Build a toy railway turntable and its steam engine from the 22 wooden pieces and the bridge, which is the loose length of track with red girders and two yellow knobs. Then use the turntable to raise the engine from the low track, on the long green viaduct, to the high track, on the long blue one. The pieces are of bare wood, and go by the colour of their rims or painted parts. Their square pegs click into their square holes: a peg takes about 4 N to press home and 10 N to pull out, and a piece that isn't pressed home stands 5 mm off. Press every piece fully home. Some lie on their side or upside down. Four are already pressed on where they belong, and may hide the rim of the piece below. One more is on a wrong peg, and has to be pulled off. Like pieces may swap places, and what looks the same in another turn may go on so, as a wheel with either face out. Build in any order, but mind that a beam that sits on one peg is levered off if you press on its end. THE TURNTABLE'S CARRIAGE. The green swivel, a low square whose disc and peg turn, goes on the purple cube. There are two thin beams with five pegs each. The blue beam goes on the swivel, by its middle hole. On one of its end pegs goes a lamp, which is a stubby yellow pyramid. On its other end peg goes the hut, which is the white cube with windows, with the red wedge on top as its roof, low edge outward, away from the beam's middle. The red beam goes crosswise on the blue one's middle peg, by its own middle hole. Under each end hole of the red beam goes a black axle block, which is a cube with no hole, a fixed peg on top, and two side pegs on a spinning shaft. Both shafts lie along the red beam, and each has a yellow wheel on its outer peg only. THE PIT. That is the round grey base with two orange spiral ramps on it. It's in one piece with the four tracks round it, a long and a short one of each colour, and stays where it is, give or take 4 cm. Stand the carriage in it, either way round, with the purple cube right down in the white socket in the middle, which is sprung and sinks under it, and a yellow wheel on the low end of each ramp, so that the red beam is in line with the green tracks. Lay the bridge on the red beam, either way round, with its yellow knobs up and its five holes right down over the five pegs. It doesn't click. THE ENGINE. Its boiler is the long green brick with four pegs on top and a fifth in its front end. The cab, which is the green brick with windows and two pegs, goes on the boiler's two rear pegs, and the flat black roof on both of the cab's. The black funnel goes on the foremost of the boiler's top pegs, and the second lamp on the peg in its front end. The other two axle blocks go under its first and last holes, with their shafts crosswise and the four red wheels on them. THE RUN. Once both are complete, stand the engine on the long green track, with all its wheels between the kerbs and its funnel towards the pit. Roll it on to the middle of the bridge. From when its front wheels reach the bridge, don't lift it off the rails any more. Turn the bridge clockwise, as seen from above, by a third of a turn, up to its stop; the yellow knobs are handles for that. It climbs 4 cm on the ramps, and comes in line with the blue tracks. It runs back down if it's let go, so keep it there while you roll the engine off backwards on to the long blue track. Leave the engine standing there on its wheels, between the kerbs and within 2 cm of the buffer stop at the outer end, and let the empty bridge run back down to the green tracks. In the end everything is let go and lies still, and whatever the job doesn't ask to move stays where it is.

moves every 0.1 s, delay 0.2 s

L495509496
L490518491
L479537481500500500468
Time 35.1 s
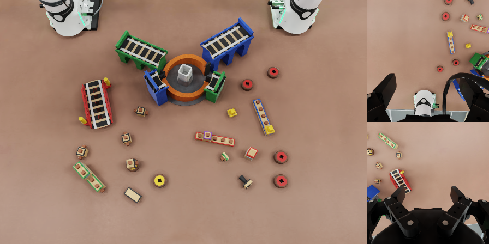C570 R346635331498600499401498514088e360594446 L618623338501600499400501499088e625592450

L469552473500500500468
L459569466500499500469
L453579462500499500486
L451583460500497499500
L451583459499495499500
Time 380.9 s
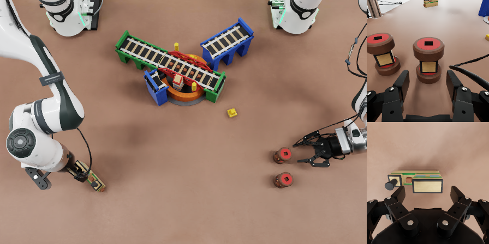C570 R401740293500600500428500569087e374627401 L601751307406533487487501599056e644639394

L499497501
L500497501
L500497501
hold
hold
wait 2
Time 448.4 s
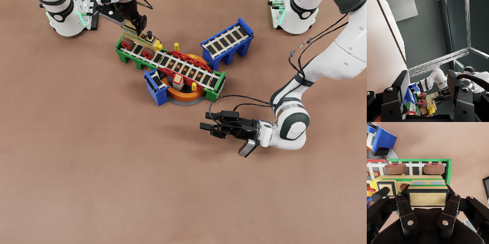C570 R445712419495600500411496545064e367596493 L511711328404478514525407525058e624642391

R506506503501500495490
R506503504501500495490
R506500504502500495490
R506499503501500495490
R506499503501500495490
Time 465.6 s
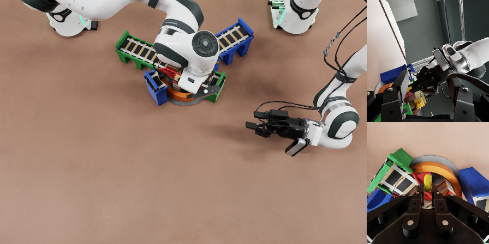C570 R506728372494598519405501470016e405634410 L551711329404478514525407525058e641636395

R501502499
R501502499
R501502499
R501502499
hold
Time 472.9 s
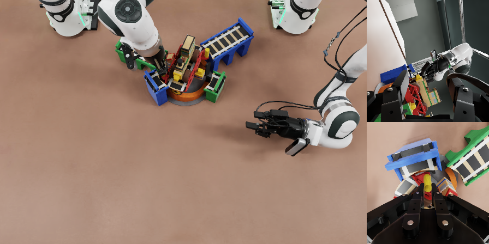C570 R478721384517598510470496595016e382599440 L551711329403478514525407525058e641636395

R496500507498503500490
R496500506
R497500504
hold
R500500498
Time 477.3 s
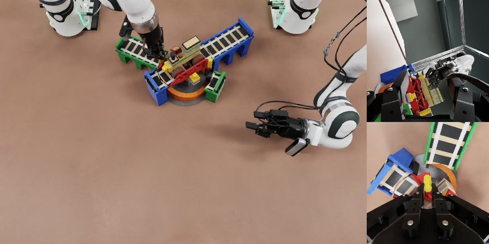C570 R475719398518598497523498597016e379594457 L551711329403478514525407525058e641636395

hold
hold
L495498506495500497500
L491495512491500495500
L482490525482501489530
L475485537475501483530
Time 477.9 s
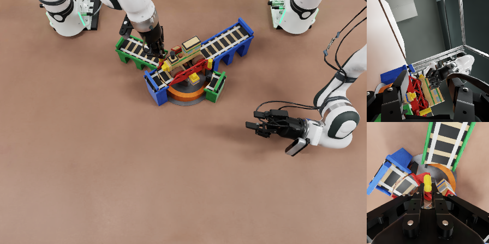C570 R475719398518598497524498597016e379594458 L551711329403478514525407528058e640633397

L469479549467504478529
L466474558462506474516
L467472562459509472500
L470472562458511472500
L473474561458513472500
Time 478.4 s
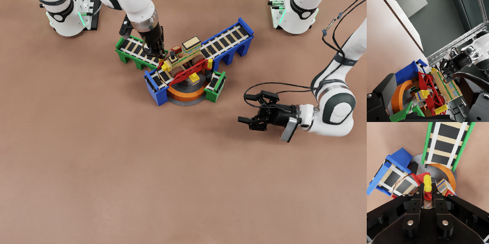C570 R475719398518598497524498597016e379594458 L538704342402503520510421560088e632617409

L476476558458516473500
L477477555459519475500
L477477552459522476500
L477477549461525477500
L477477546462527477500
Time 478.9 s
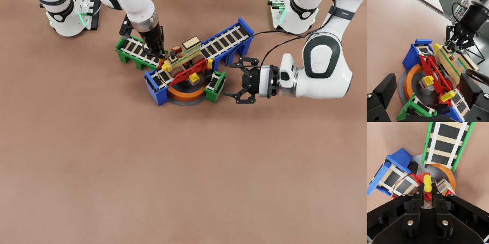C570 R475719398518598497524498597016e379594458 L527696361412540526506454589088e621598434

L477478544464530478500
L476479541465532479500
L476481539468534479500
L474482535470536479500
L473486531474537479500
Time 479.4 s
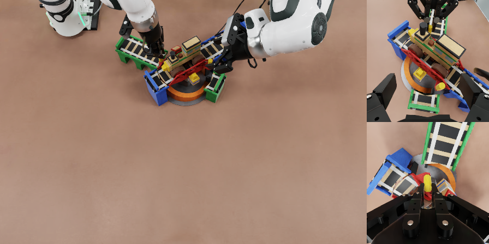C570 R475718398518598497524498597016e379594458 L517691381440575529535492593088e614592455

L472489527478537480500
L475496520484533482500
L478503513489528485500
L481509503495520490500
L484513497499513493500
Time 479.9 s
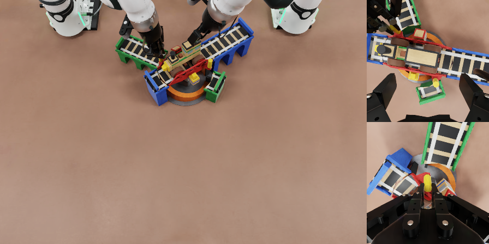C570 R475718398518598497524498597016e379594458 L510690397480596520577503564088e611592460

L486512493501507497500
L488509493501503498500
L488502492
L488496492
L488493491
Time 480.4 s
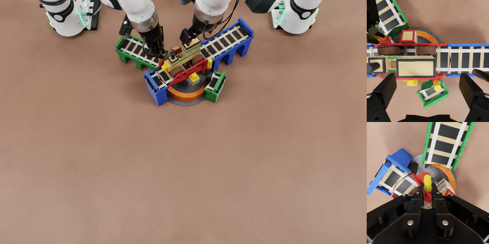C570 R475718398518598498524498597016e379594458 L508697399488597521584499554088e609593454

L488491491
L488492491
L489492491
L490493492
L492496494
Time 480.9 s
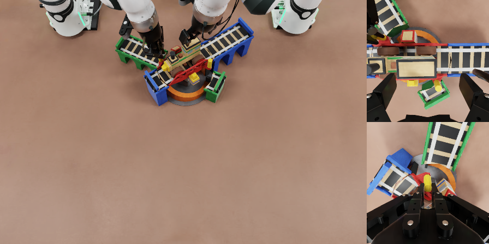C570 R475718398518598498524498597016e379594458 L508696399488597521585499553088e609594452

L496500497
hold
L502501500
L503500501
L503498501
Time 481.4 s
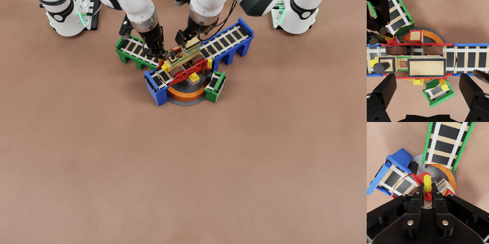C570 R475718398518598498524498597016e379594458 L505696397487597521584500554088e608594449

L503498502
L503498501
L503498501
L503498500
L502498500
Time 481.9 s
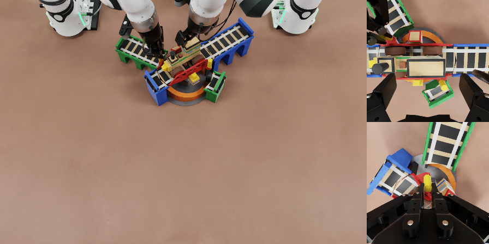C570 R475718398518598498524498597016e379594458 L505696397488597521584499554088e608594449

L502498500
L501505501
L499512501499500501500
L497518502
L496525502
L495528503
L494529503
L493526503
L493523502
L493518501501499502486
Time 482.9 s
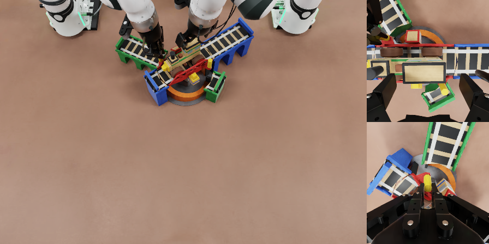C570 R475718398518598498524498597016e379594458 L505701398488597520584500554088e608595448

L494515500501499502486
L502512504501499502487
L509511509
L516509514
L523507518
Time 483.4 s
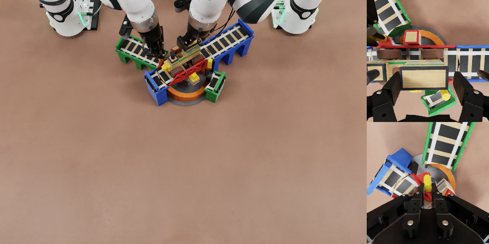C570 R475718398518598498524498597016e379594458 L505704399488597520584499554074e607595448

L528504519
L533502519
L535501518498500502500
L536501518497500502500
L536502518
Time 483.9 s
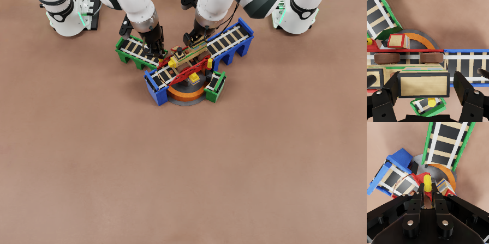C570 R475718398518598498524498597016e379594458 L511706405488597523584498554074e609593455

L535502518
L535502519
L535502520
L534502521
L533502521
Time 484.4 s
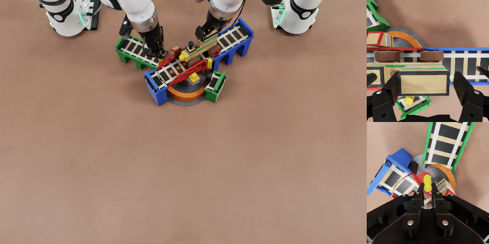C570 R475718398518598498524498597016e379594458 L522706411488597521584499554074e613592471

L533502521
L533502521
L533502521
L533502520
L532503520
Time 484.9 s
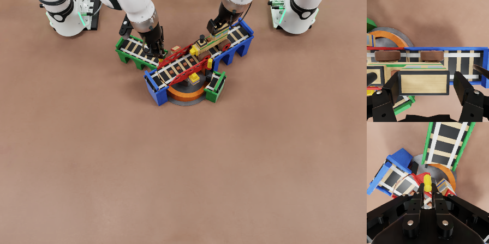C570 R475718398518598497524498597016e379594458 L531706417488597521584498554074e617593483

L532503520
L531503520499500503500
L531503520499500503500
L527503517499500503500
L523503515499500503500e520514530
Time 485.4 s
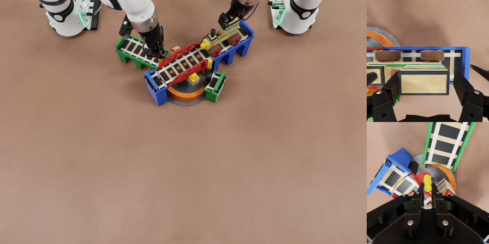C570 R475718398518598497524498597016e379594458 L542705424489597521584498554074e622596495

L518503511499500504500e516511524
L514503509500500504500
L509503506500500504500
L506503504500501503500
L503504503500501503500
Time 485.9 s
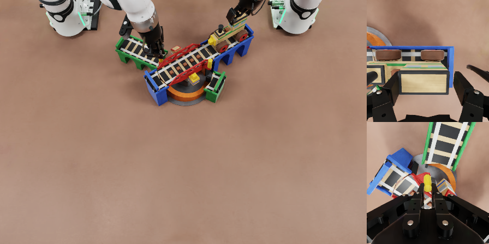C570 R475718397518598497524498597016e379594458 L548705428489597520584498555074e628599502

L502504503501501503500
L502504503501500503500
L502504503501500503500
L503503502
L503502500
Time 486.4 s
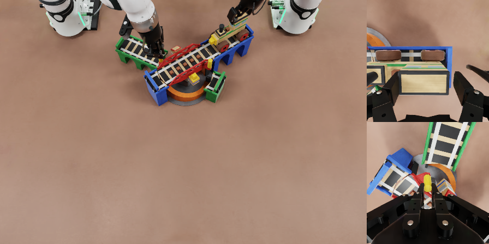C570 R475718397518598497524498597016e379594458 L549706429488597521584499554074e628600504

L502501498
L501500498
L500499497
L500500497
L499500497
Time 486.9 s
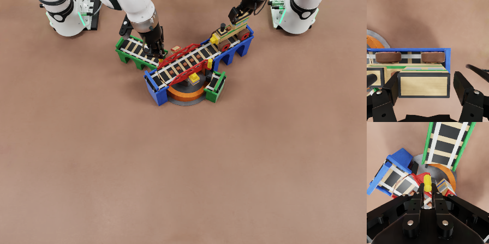C570 R475719398518598497524498597016e379594458 L550706430486597521584500554074e629600505

L500500498
hold
hold
hold
hold
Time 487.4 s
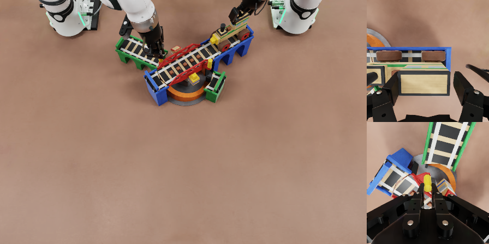C570 R475719398518598497524498597016e379594458 L550706429486597521584500555074e629600505

L499500500500501500508
L499500500500501500508
R500500500500500500514 L499500500500500500508
R500500500500500500514
R498489500500500500514 L500491498
R496478501500500500505 L502482496
R491459502 L504467493
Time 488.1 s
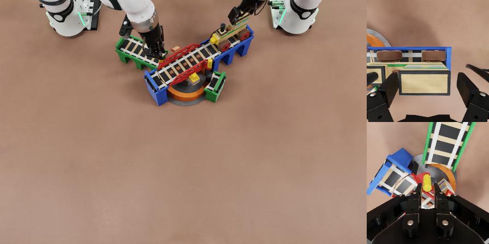C570 R475719398518598497524498597030e379594459 L550706429486597520584501554082e629601506

R486441503 L507455492
R464431515 L523444495
R444427526 L537438499
R419442541 L561447513499500497500
R401458552 L579458525498500498500
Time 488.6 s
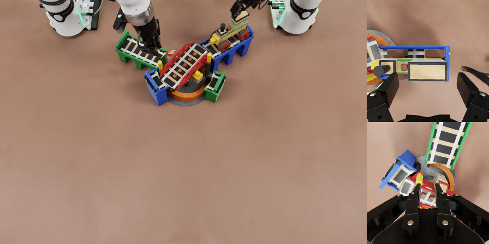C570 R469704397516599499524497597030e373594472 L552692427484596522584501554082e632605511

R397474556498500497500 L592475537497500498500
R401484555498500496500 L598487543496500499500
R422487547498500495500 L592496543496499499500e543590563
R441487539499499494500 L583500539495499500500e536589552
R468489528499499494500 L565500529496499500500
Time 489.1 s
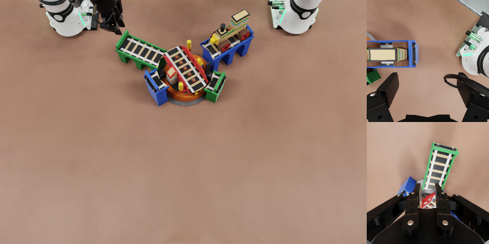C570 R434694411513599498524499597030e355601503 L581679439486596524584499554082e642621527

R487492519500498494500e486527532 L552499521496500500500
R499495513501498495500e494516518 L534501511497500499500
R505497510502498495500 L521502504
R506497509503498495500 L514503500500499497500
R507497509502498495500 L512504498500499496500
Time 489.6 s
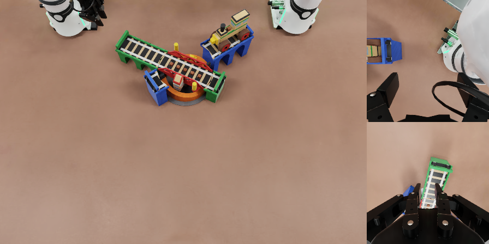C570 R424692416514599495525501597030e347611518 L597678447483596520584503553082e650642538

R504497507502499496500 L512503498501499496500
R502497504 L512503498501499496500
R499497502 L509502498501499497500
R498498501 L506501498
R498499500 L503500499
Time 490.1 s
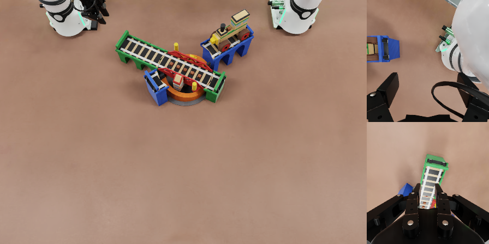C570 R426691418518598498523497597030e347611518 L599678448485597520584502554082e650643539

hold
hold
hold
hold
hold
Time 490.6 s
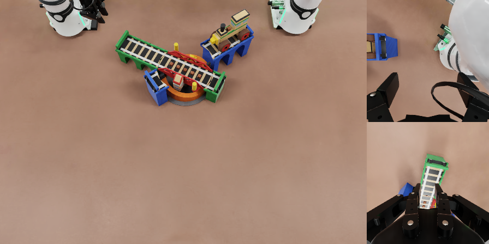C570 R426691418518598498524498597030e346613520 L600679447486597520584501554082e650643539

hold
hold
hold
hold
L499498499
L499498499
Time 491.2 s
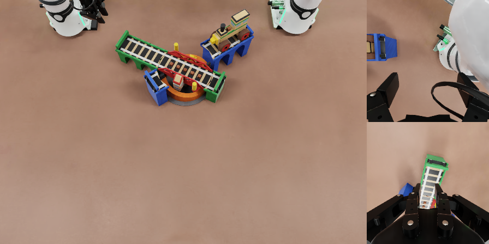C570 R426691418518598498524498597030e346613520 L600679447486597521584500554082e650642539

L499498499
L499498499
L499498499
hold
hold
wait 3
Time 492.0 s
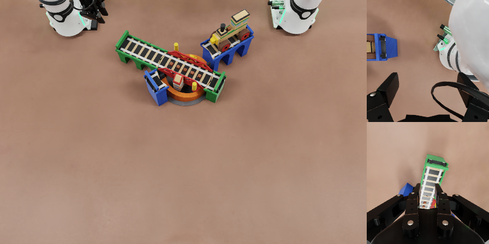C570 R426691418518598498524498597030e346613520 L600678447486597521584501554082e650642538

hold
hold
hold
hold
hold
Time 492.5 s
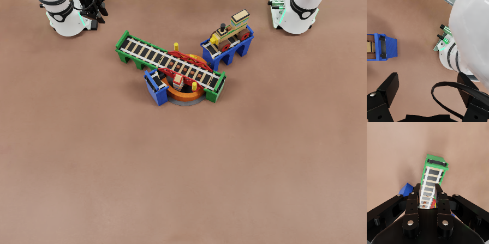C570 R426691418518598498524498597030e346613520 L600678447486597521584500554082e650642538

done
